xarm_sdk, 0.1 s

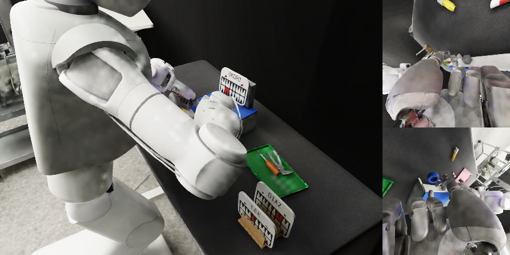R 352 -119 133, -17 32 -93, -98 -2 18, 37, tips -53 -70 199, -49 -115 198, -30 -74 98, -9 -79 96, 11 -86 85. L 343 7 105, -16 -52 -84, 98 1 -19, 16, tips -47 82 194, -47 108 195, -25 80 101, -5 81 94, 14 86 83. Camera -126 -782 819, 40 66 -63, 86 -52 0
right.set_servo_cartesian([352.0, -118.7, 133.4, 169.3, 18.3, -92.5])
right.set_gripper_position(334)
right.move_thumb(-52.8, -70.0, 198.6)
right.move_index(-49.0, -115.3, 197.7)
right.move_middle(-30.0, -74.0, 98.1)
right.move_ring(-9.0, -79.4, 95.8)
right.move_little(11.0, -86.2, 84.6)
left.set_servo_cartesian([342.6, 7.4, 105.2, -166.9, 30.9, 97.5])
left.set_gripper_position(142)
left.move_thumb(-47.3, 82.0, 193.5)
left.move_index(-47.2, 107.7, 195.1)
left.move_middle(-25.1, 79.8, 101.0)
left.move_ring(-4.6, 81.4, 93.7)
left.move_little(13.6, 86.1, 83.2)

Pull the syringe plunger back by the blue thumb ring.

right.set_servo_cartesian([349.3, -125.7, 129.3, 168.4, 17.2, -92.9])
right.set_gripper_position(360)
right.move_thumb(-52.6, -70.4, 198.5)
right.move_index(-48.9, -114.8, 197.6)
right.move_ring(-9.0, -79.5, 95.7)
left.set_servo_cartesian([342.6, 7.5, 105.2, -166.9, 30.9, 97.5])
left.set_gripper_position(0)
left.move_thumb(-47.4, 81.7, 193.6)
left.move_index(-47.3, 107.7, 195.1)
